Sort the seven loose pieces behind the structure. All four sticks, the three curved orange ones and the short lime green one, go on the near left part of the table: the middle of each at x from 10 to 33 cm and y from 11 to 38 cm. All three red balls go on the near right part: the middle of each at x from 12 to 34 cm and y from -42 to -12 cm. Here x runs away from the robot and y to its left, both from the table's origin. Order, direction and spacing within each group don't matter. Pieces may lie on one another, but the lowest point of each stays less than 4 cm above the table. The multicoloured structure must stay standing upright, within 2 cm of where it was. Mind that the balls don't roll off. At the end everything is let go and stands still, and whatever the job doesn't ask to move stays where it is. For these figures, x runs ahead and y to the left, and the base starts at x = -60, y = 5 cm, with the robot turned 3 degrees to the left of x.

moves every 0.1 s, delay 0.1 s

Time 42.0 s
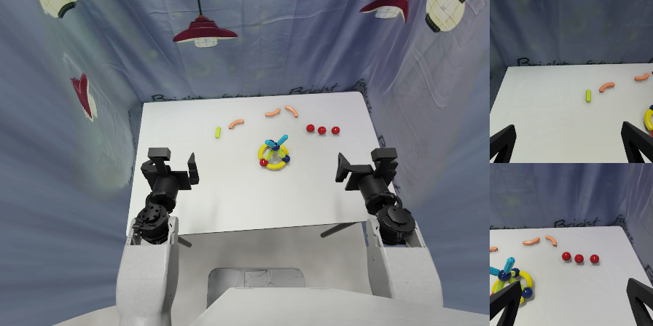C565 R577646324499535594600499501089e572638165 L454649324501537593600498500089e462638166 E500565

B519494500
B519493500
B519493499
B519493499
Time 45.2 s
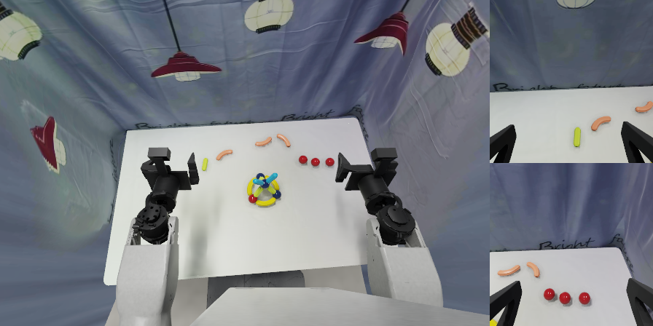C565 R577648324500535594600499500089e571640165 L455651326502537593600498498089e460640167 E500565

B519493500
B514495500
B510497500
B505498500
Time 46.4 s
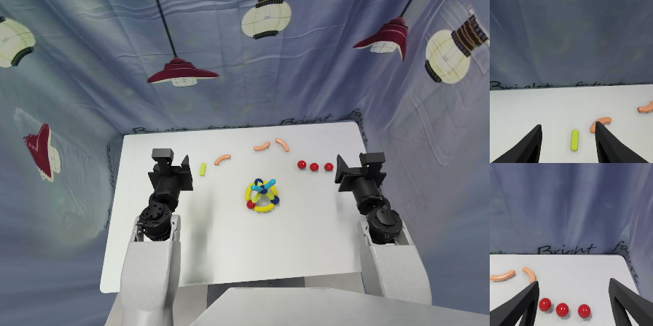C566 R569657329496531595600494506060e570641169 L451659329502542591600498499045e456642172 E500565

R486552523489487487500 L502550516487502502500
R487550525485486485500 L503551517485502502500
R488548526484486484500 L505551517484503502500
R489547526484486485500 L504548517485503502500
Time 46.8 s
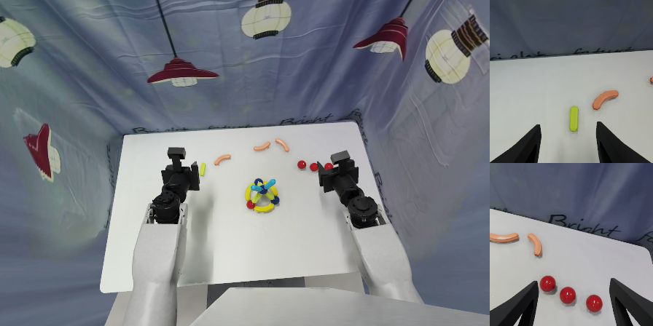C566 R562679337486548587594480526060e580644182 L452681334504560580600499496047e452645182 E500565

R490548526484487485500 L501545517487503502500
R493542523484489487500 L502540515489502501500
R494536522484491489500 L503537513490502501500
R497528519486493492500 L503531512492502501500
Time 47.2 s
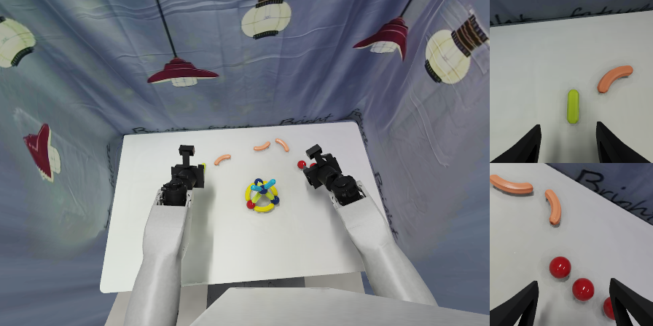C566 R556697343482567572585474546060e589646198 L453697338505572569600500493047e450648193 E500565

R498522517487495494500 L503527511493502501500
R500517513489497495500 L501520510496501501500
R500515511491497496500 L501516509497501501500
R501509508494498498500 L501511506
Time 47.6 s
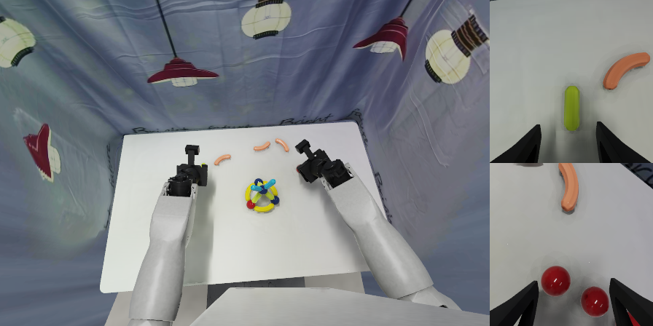C566 R553709348483582554578478558060e592647215 L454710342505579561600501491047e450649202 E500565

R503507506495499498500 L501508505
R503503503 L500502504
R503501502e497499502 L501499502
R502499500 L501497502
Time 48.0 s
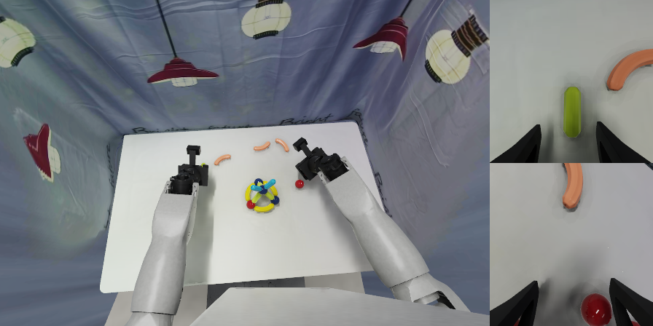C566 R553712350484585549577479561060e592646220 L454714343505580560600501491047e450649204 E500565

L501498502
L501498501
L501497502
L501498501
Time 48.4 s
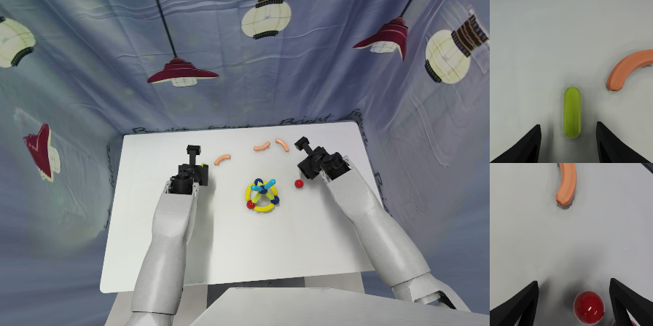C566 R555712351485585550577479560060e592646220 L454713343505580560600501491047e450649204 E500565

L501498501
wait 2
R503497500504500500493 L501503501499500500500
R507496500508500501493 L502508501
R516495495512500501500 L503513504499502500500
